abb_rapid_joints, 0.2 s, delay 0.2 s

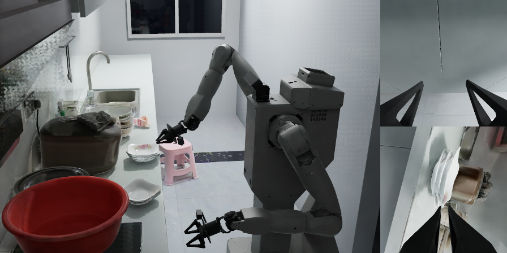R joints 28 -133 5 128 -20 -14 -34, 561 -274 67, 86 40 -31, 22 25 94, 15. L joints -30 5 2 -125 4 26 -1, 454 241 -188, 93 -1 -37, -1 -100 -1, 89. Torso joints -555. Camera 604 1792 902, -10 -93 -34, -99 10 0
T_ROB_R: MoveAbsJ [27.8,-133.2,5.2,127.7,-20.2,-14.1,-33.7], vmax, fine, tool0;
T_ROB_R: g_MoveTo 15.0;
T_ROB_L: MoveAbsJ [-29.8,4.6,1.7,-124.7,4.4,26.5,-0.5], vmax, fine, tool0;
T_ROB_L: g_MoveTo 89.3;
Set_torso [-555.0];

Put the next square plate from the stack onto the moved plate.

T_ROB_R: MoveAbsJ [32.2,-134.4,1.7,125.3,-21.5,-14.5,-34.0], vmax, fine, tool0;
T_ROB_R: g_MoveTo 15.9;
